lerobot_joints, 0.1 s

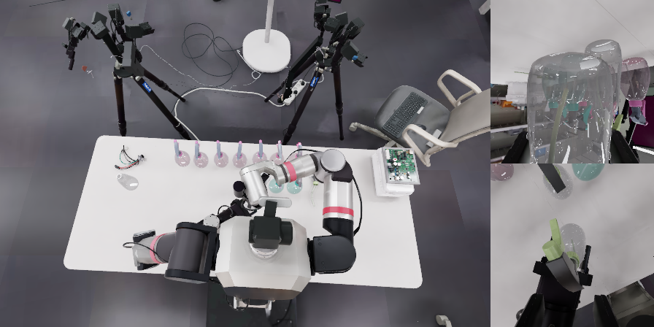R joints -104 -31 74 -118 -86 89 56, 204 37 324, 0 1 -100, -56 -83 0, 42. L joints -9 49 -61 -119 134 -22 25, 203 41 157, 56 -65 -51, 76 65 0, 65. Camera -6 52 1386, 32 2 -95, 5 -100 0
{"right_j1.pos": -103.7, "right_j2.pos": -31.4, "right_j3.pos": 73.6, "right_j4.pos": -118.1, "right_j5.pos": -85.6, "right_j6.pos": 89.3, "right_j7.pos": 55.8, "right_grip.pos": 48, "left_j1.pos": -9.5, "left_j2.pos": 49.4, "left_j3.pos": -61.3, "left_j4.pos": -119.3, "left_j5.pos": 133.8, "left_j6.pos": -22.5, "left_j7.pos": 24.8, "left_grip.pos": 74}

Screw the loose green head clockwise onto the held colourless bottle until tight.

{"right_j1.pos": -103.1, "right_j2.pos": -32.2, "right_j3.pos": 72.9, "right_j4.pos": -117.6, "right_j5.pos": -85.2, "right_j6.pos": 89.4, "right_j7.pos": 57.0, "right_grip.pos": 48, "left_j1.pos": -9.5, "left_j2.pos": 49.4, "left_j3.pos": -61.3, "left_j4.pos": -119.3, "left_j5.pos": 133.8, "left_j6.pos": -22.5, "left_j7.pos": 24.8, "left_grip.pos": 29}
